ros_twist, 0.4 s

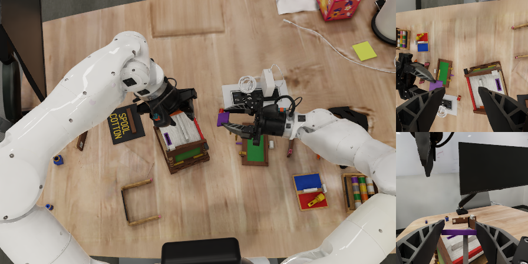R 456 -104 255, 21 98 -2, 97 -21 -10, 42. L 417 24 353, -9 -34 -94, -4 94 -34, 46. Camera 16 -1 1169, 40 -2 -91, -7 -100 -1

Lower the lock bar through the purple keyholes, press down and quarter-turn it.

right_twist: {linear: {x: -0.067, y: 0.171, z: 0.087}, angular: {x: 0.34, y: -0.31, z: 0.52}}
right_gripper: {position: 0.000}
left_twist: {linear: {x: 0.000, y: -0.001, z: 0.001}, angular: {x: 0.00, y: 0.00, z: 0.00}}
left_gripper: {position: 0.048}
